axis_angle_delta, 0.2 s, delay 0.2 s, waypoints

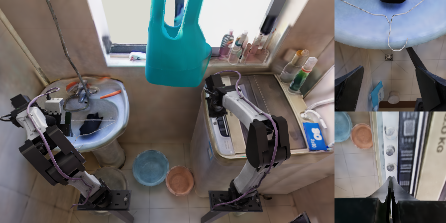R 352 -215 885, 38 -15 -91, 4 -98 18, 0. L 245 481 899, 42 0 -91, 0 -100 0, 86. Camera -160 24 1664, 57 -1 -82, 1 -100 1

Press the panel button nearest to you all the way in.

right position: -0.2 -0.2 -1.2; rotation: 0.18 0.89 0.42 0.4
left position: 0.0 0.0 0.0; rotation: 0.98 -0.02 0.22 0.5; gripper: 8.7
